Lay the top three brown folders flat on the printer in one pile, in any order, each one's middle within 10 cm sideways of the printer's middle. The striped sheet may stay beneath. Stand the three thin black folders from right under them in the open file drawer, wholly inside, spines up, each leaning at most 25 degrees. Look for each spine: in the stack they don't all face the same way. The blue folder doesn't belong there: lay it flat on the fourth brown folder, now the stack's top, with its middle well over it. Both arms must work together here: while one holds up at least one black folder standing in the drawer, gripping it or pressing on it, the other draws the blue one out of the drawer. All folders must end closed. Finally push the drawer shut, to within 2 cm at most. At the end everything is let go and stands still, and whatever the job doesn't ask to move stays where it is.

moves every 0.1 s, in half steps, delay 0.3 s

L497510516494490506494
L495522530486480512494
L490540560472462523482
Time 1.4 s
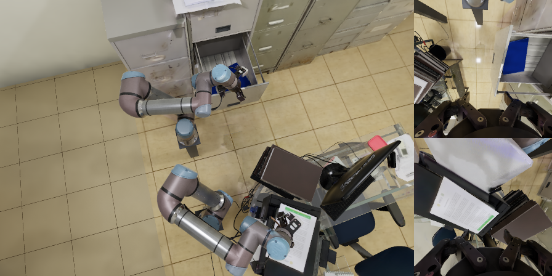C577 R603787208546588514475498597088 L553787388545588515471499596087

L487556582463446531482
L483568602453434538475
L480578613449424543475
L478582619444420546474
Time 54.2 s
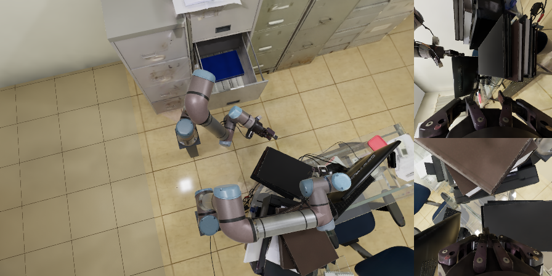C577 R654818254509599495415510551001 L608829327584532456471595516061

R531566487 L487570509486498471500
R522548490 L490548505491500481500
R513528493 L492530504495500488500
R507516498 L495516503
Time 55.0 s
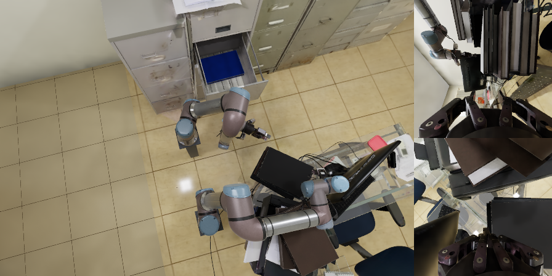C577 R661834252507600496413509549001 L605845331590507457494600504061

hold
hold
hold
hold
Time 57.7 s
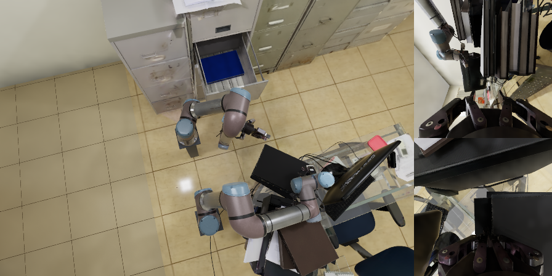C577 R654851259507600496413509549001 L605846331590507457494600504061

R488468519
R495436509
R498406506
R499396504
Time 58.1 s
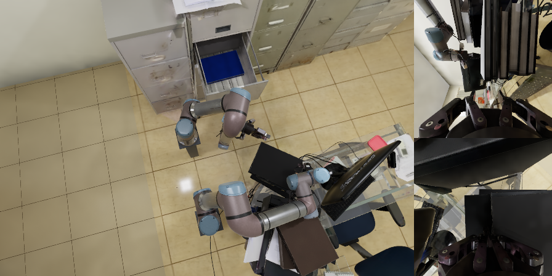C577 R650851264507600496413508549001 L605846331590507457494600504061

R496396505
R497420503
R497446503
R497466501
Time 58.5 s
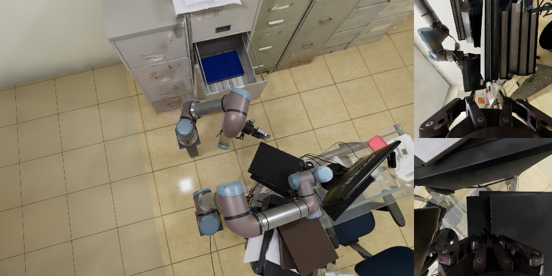C577 R649842265507600496413508549001 L605846331590507457494600504061

R497480501
R499486502
R499490502
R499492502
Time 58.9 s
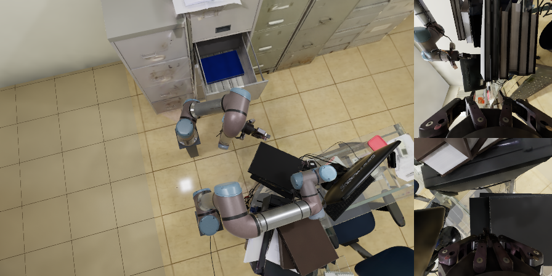C577 R649835265507600496413508549001 L605846331590507457494600504061

R499496502
hold
hold
hold
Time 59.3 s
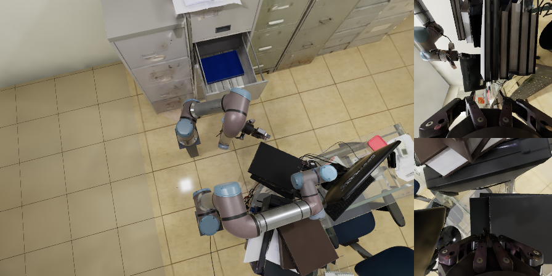C577 R649834265507600496413508549001 L605846331590507457494600504061

hold
R497476497501498498500 L492504485497500495500
R493450496501498496500 L483510467495500490500
R484396491501500490500 L472512449493500489500
R478348485502502486500 L463512436493500489500
R469310459503512482500 L460510431494500492500
R461284436504520480500 L459506431
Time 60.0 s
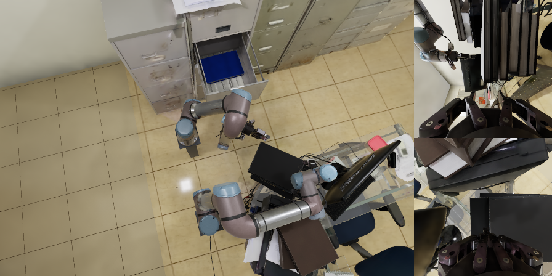C577 R648831265508600496413509549001 L604846330590505457496600503061

R453280394505536478500 L460504433
R449282361505548476500 L461502436
R446290329505558476500 L470502453500500500460
R444296309505566476500 L480500469500500500460
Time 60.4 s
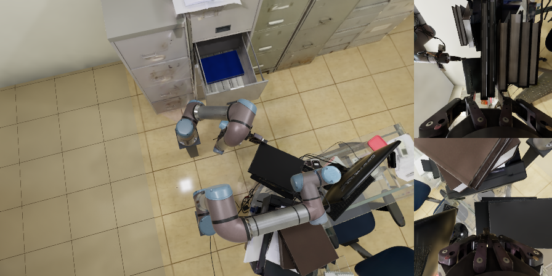C577 R645810261515599497416514552001 L600847322590501457499600500061

R443302298505570476500 L489500482500500500460
R441304291506572475500 L492500491
R443314298505570476500 L495502496500500500460
R445322305505568476500 L496502499500500500467
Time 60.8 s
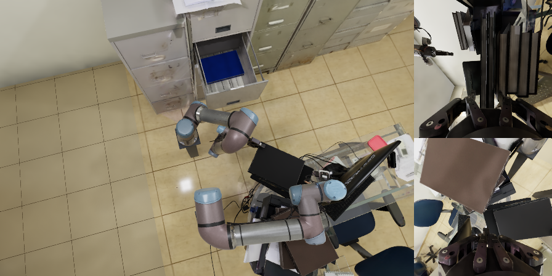C577 R639784242524597495431520570001 L596847316590500457500600500053

R454352337504558480500 L506480500510504495467
R460378364503548484500 L516458501523510488467
R472418408501532490500 L531424501539516476490
R482450442502520494500 L541392502552522466490
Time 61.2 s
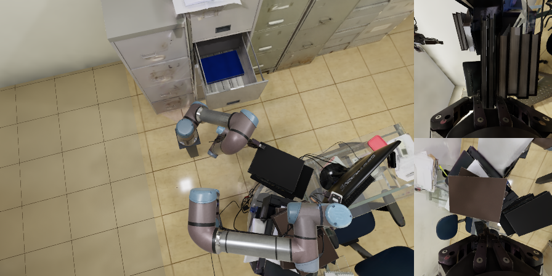C577 R633761218531594489457524587001 L596847315590500457500600500032

R491472468501510498500 L545370495565526453490
R496486484 L543358488573530445490
R498494493 L520354470580526439490
L497356455583522434490
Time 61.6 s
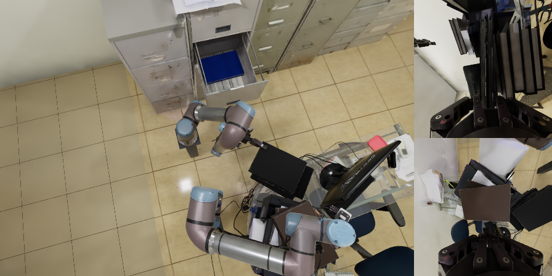C577 R629750205534593485472525593001 L599841314587500451508599514032

L466366435584514430490
L441374419585508428490
L419392402586506426490
L407408394586502426490
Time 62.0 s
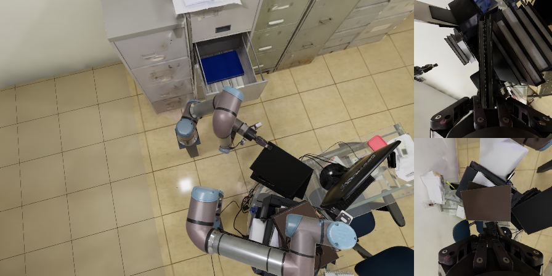C577 R629748204534593484474525593001 L602825311581498441533585542033

L399430387584502425490
L394448382583502427490
L405468393572500436490
L416482407563500446490
